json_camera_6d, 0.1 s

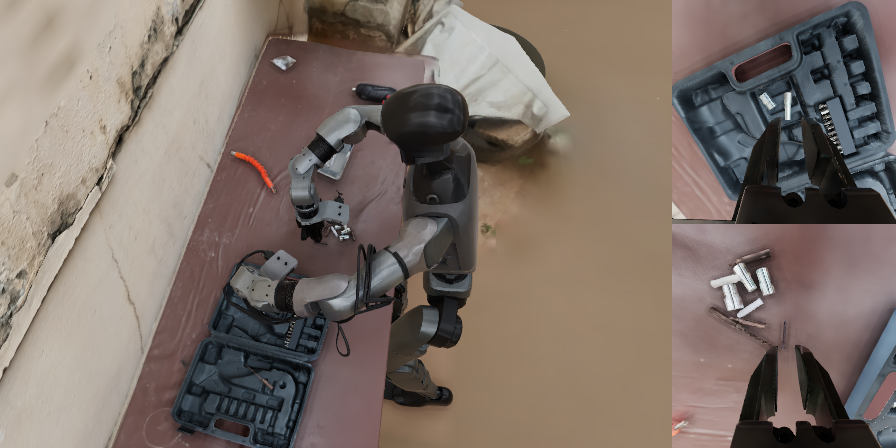R -44 29 1287, 17 57 81, -8 82 -56, 15. L -130 162 1158, 21 31 93, 78 52 -35, 18. Camera 1119, 1 -56 -83
{"right": {"position": [-0.044, 0.029, 1.287], "rotation": [0.981, -0.031, -0.189, -0.082, 0.824, -0.561], "gripper": 0.015}, "left": {"position": [-0.130, 0.162, 1.158], "rotation": [0.590, -0.797, 0.131, 0.779, 0.519, -0.352], "gripper": 0.018}}

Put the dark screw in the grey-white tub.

{"right": {"position": [-0.041, 0.038, 1.302], "rotation": [0.977, 0.000, -0.214, -0.121, 0.825, -0.552], "gripper": 0.014}, "left": {"position": [-0.130, 0.162, 1.158], "rotation": [0.591, -0.796, 0.130, 0.778, 0.520, -0.353], "gripper": 0.017}}
